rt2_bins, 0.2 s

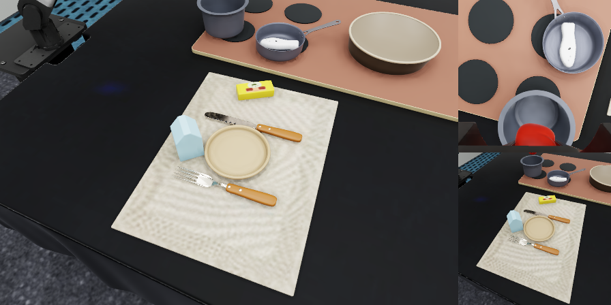R 417 218 145, 29 10 -95, 26 -97 -2, 42. Camera 731 -447 468, -25 52 -82, 92 40 -2

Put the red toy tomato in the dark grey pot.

0 127 129 126 128 129 128 255
